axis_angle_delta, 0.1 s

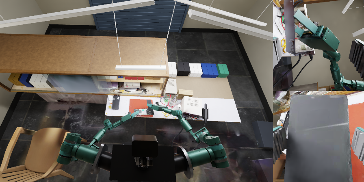R 516 -104 117, 48 67 -57, 24 -72 -65, 75. L 403 32 176, 49 -86 9, -16 1 99, 79. Camera -82 38 1528, 47 1 -88, 3 -100 1

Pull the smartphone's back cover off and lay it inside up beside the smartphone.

right position: 0.5 -0.8 -0.8; rotation: -0.99 -0.08 0.08 6.2; gripper: 6.4
left position: -0.2 0.2 0.0; rotation: 0.93 -0.32 0.15 0.4; gripper: 8.0
